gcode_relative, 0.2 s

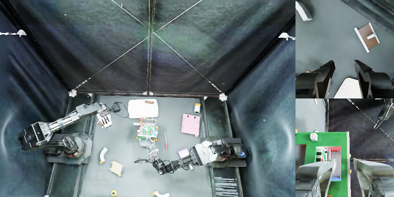R 65 0 140, 89 46 0, 0 -1 100, 31. L 147 266 180, 1 -3 -100, 86 51 -1, 33. Camera -212 12 1254, 44 -1 -90, 2 -100 2

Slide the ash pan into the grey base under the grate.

T1 G91 G1 X-14.0 Y-7.0 Z0.6 A0.0 B0.0 C0.0 S32.0
T2 G91 G1 X-0.6 Y-0.2 Z0.0 A0.0 B0.4 C0.4 S34.3
